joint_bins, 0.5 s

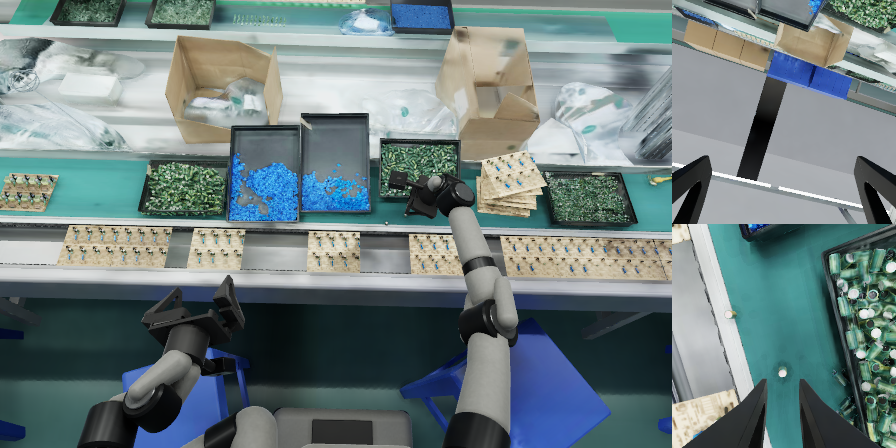R joints -64 15 -37 -43 -9 22 -78, 632 -152 44, 9 35 -93, 97 -25 0, 20. L joints 32 75 126 -135 21 -46 -84, 277 255 380, 93 3 -37, -15 94 -30, 89. Camera 42 46 1064, 47 0 -88, 3 -100 2

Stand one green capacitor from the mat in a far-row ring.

131 126 129 130 127 126 131 58 128 128 128 128 128 128 128 253
